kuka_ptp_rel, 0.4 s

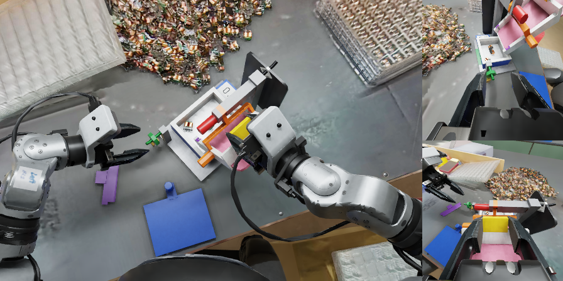R joints -43 -67 33 -41 86 35 -24, 286 -43 188, 65 60 -47, 69 -72 3, 40. L joints -19 57 0 -11 -27 38 -62, 282 137 119, 32 -77 -55, -89 -44 10, 42. Camera 107 3 718, 28 0 -96, 2 -100 0

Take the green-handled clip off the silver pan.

R: PTP_REL {A1 -5.29, A2 0.25, A3 0.75, A4 1.80, A5 5.73, A6 4.11, A7 -2.56}
R: GRIP(0.0)
L: PTP_REL {A1 4.51, A2 -1.48, A3 -0.90, A4 -6.54, A5 2.24, A6 3.77, A7 9.19}
L: GRIP(42.4)
